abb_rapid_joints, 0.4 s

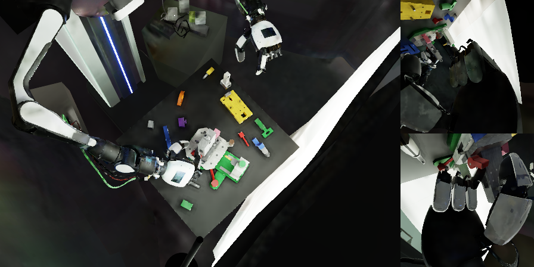R joints -35 -66 79 -16 17 10, 478 -99 83, -14 97 -18, -97 -10 22, 28, tips 37 101 69, 39 47 74, 22 74 5, 36 74 -9, 47 74 -25. L joints 72 -33 52 -17 -64 31, 416 241 146, 9 -88 -46, 98 -1 22, 61, tips 43 -115 77, 41 -28 81, 28 -73 16, 41 -70 3, 56 -67 -11. Camera 691 -271 1244, -19 19 -96, 70 71 0
T_ROB_R: MoveAbsJ [-35.0,-66.0,79.2,-15.9,16.6,9.7], vmax, fine, tool0;
T_ROB_R: g_MoveTo 28.3;
T_ROB_R: Set_thumb [37.2,100.8,69.0];
T_ROB_R: Set_index [39.4,47.2,74.5];
T_ROB_R: Set_middle [21.7,74.2,4.8];
T_ROB_R: Set_ring [36.2,73.7,-9.3];
T_ROB_R: Set_little [47.1,74.0,-25.0];
T_ROB_L: MoveAbsJ [72.4,-33.2,52.2,-16.6,-64.0,31.1], vmax, fine, tool0;
T_ROB_L: g_MoveTo 61.0;
T_ROB_L: Set_thumb [42.9,-115.0,76.9];
T_ROB_L: Set_index [41.1,-27.8,80.9];
T_ROB_L: Set_middle [27.9,-72.7,16.4];
T_ROB_L: Set_ring [41.3,-70.2,2.7];
T_ROB_L: Set_little [55.8,-67.4,-11.5];

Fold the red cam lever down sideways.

T_ROB_R: MoveAbsJ [-33.4,-66.2,80.3,-36.8,12.5,31.6], vmax, fine, tool0;
T_ROB_R: g_MoveTo 26.5;
T_ROB_R: Set_thumb [37.2,100.4,68.9];
T_ROB_R: Set_index [39.3,47.6,74.4];
T_ROB_L: g_MoveTo 59.1;
T_ROB_L: Set_thumb [42.8,-115.6,77.0];
T_ROB_L: Set_index [41.0,-27.2,81.0];
